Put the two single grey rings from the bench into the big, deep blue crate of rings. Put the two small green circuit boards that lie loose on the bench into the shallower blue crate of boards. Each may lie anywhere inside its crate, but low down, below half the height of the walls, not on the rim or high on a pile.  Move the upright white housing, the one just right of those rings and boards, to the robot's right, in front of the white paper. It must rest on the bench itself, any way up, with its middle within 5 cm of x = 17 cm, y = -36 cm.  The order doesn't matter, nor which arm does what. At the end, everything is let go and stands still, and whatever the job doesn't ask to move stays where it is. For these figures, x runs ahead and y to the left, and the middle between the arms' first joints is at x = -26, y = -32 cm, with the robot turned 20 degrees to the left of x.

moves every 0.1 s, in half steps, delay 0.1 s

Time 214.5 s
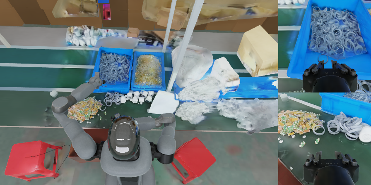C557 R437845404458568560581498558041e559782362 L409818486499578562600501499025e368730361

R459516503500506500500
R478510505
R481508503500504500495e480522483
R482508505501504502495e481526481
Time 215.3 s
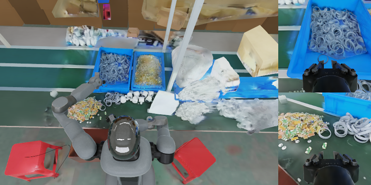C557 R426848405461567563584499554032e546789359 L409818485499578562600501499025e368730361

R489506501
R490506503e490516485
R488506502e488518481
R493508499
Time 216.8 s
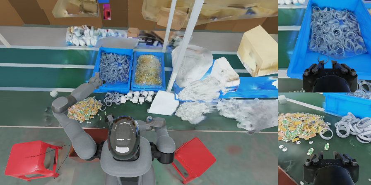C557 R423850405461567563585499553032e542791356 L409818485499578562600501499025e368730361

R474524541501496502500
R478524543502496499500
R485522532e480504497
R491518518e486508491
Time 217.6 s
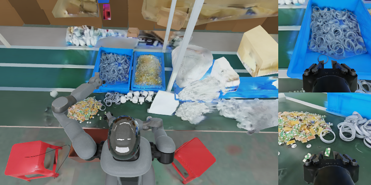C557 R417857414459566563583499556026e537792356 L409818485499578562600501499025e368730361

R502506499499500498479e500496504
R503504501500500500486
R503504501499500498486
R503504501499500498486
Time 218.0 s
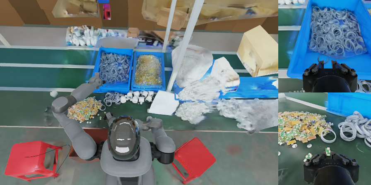C557 R417857414459566562583499556014e537793355 L409818485499578562600501499025e368730361

R503482501
R503460501
R503440494
R508436485
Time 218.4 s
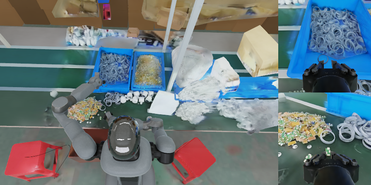C557 R418853413460567562583498556014e538792356 L409818485499578562600501499025e368730361

R512444476
R515450472
R509470482
R499488494e505492509
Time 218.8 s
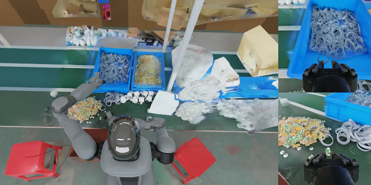C557 R421843409459567562583498556014e541792356 L409818485499578562600501499025e368730361

Re500492509
hold
hold
hold
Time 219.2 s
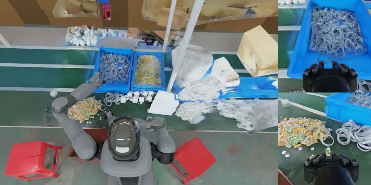C557 R421842409459567562583499556014e543791357 L409818485499578562600501499025e368730361

R521492514498502501490
R540484524497504499490
R556476538497506499490
R555472537497506499490 Le505482504
R558472537e547462525 Le505478506
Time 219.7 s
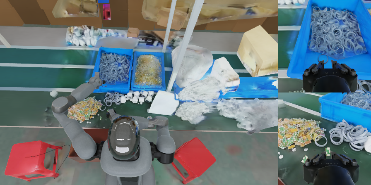C557 R427840412461568562584499554014e547789358 L409818485499578562600501499025e368730361

R556472538498504501490e549456529
R558472542499506498490
R558474537497506499490
R557476536497504499490
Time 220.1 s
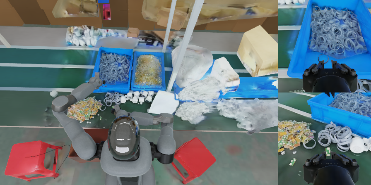C557 R440835421464570562586500550014e557782362 L409818485499578562600502499025e369727362

R561478538497506499490e547456516 Le507480505
R559480539497506499490e544452520 Le508476507
R560480541499506498490
R562488540496506497490
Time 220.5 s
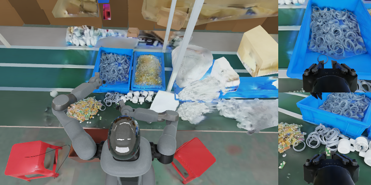C557 R452832428467572561589501547014e565775364 L410818485499578562600501499025e370724363

R561488538495508498490
R562488542495510498490e534460509
R562492542495510498490e532456510 Le506484503
R564494545496508497490 Le507482505
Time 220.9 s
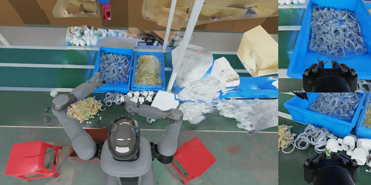C557 R464830435471575560591502542014e572770365 L409818485500578562600501499025e370724363

R565500543496508497490
R565500543495510498490 L499504476500504500500
R564498541495510498490e525462505 L500508453500506500500
R563496544495510498490e524456508 L495512435498508501500
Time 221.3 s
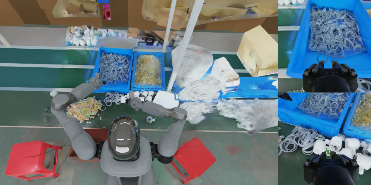C557 R476830443476578558593502536014e578765365 L410818483501578563600501497025e369722362

R566498544495510496490 L499514428498508501500
R567500542495510496490 L500514428500508500500
R563500539495510498490 L500520428500508500500
R565496543495510498490e518460504 L501524429498510501500
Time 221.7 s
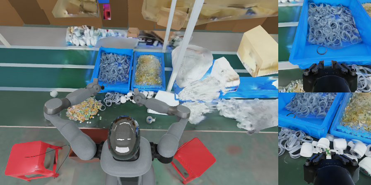C557 R488830450481580556595502530014e581758365 L409821470504578562600501492025e361721353

R565496543495510498490e515454508 L502526431498512501500
R569496545496510497490 L503528433500512500500
R567500542495510498490 L501532434499512498500
R566502540494510497490 L501536434499512498500
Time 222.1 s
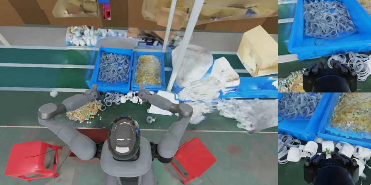C557 R500830458485583554597502524014e584752366 L410825457509578562599502484025e355722345

R565498543495510498490e505462509 L499538433498512501500
R565496543495508498490e505456509 L501540432498512501500
R572496546495510496490 L501538434499510498500e477524456
R570500543495510496490 L499540433499510498500e476526454
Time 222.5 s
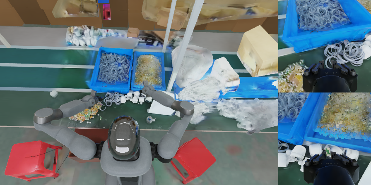C557 R512830466489585551598502518014e585746367 L410832445514578561597502475025e350724338

R563500539495510498490 L500536435499510498500
R562500540495510498490e493464513 L502532438500512500500
R562498542495510498490e488456515 L500536435498512501500
R562496542497508495490 L499536437497510499500
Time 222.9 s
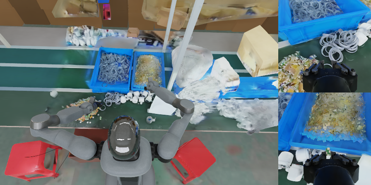C557 R524830473493588548599501511014e584742369 L410839432519578560594502467025e347727330

R553498533496508497490 L500530448497508499500
R538500525497506499490 L497524459498506501500
R522498516e488468511 L499514476e494510480
R517498511499502498490e486462512 L498512479500502500500e494510480
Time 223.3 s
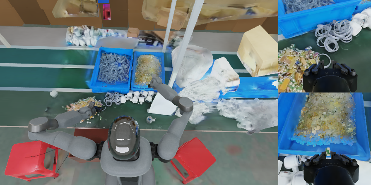C557 R534830479497589546600501506014e582739370 L410844423522578558592502462025e345728325

R523498513 L497510481
R521498514497502499490 L496512479500504500500
R516500510e485478510 L497512481
R510498511499502498490e483472511 L494510485
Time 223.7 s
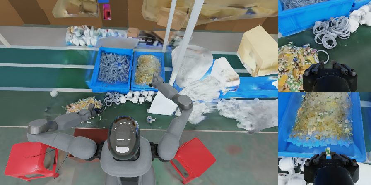C557 R537830481497589545600500505014e580734372 L411846420524578558591502460025e344730323

R516498510 L495508487
R511500508499502498490 L495508487500502500500
R510500506 L495508487
R508500507e486476507 L494510485
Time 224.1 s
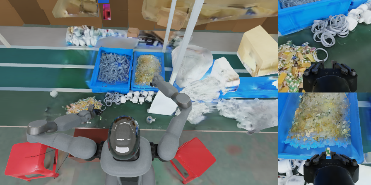C557 R540830483499590544600499504014e578731373 L411847418525578558591502458025e344730322

R506502503e488476506 L495506491
R506498503 L495504496
L495502498
L495502498
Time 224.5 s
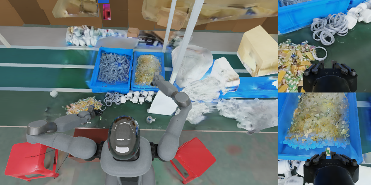C557 R541830483499590544600499504014e577728374 L411848417525578557591501458025e344730321

L495502498
L495502498
L496500500
hold
hold
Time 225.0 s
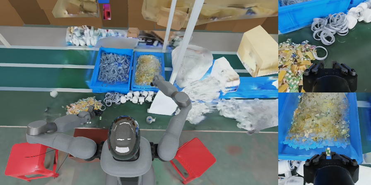C557 R540830483499590544600499504014e576729375 L410848416525578557591501458025e344730322

hold
R499518507498502501490 L504506512
R499538516496504500490 L510510524
R501556520493504499490 L517514536
R505558522493504499490 L517516541
R509558525493506499490e430540521 L513518534
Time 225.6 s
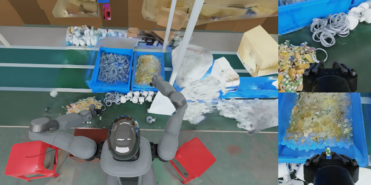C557 R539837486499591541600500503014e569733377 L413850421525578557591501458025e346731327

R511560526493506499490e403528526 L510518528
R512552523 L506518520
R525540521500500491490 L506518515
R520536512 L503518510
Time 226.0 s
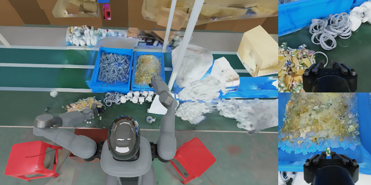C557 R538848490499593538600501500014e552739382 L414854425525578557591502459025e348732333

R515536508 L505518509
R510522506500500496516 L503510505500502500475
R511508503498500496516 L502504504500502500475e499510498
R505500502499500498514 L502500504500500500483e498508496
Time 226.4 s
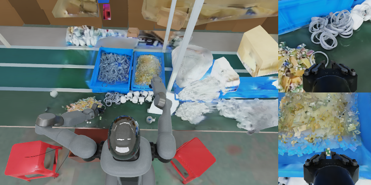C557 R540853491500592538600500500020e545744382 L415857427525578557591502458011e349733336

R505500502499500498505e511502499
Re512504498
Re515504499
Re515504499
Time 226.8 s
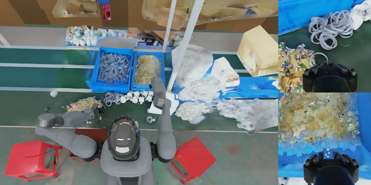C557 R540854491501592538600499500029e544744382 L415857427525578557591502458004e349734335

R500472496e535470502 L500486500
R499444489e557434502 L500472500
R486424482499502507500 L502462504
R486434473 L505462506
R489450470 L505468506
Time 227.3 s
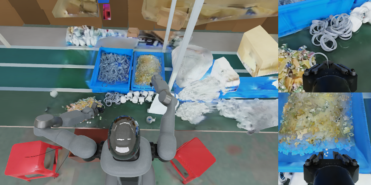C557 R541842490502592538600499499029e553732382 L415852427524579557591502458004e348733333

R492466477e546468489 L505476504
R492458468e559464483 L504468507
R485444454 L505458509
R486458469 L506466511
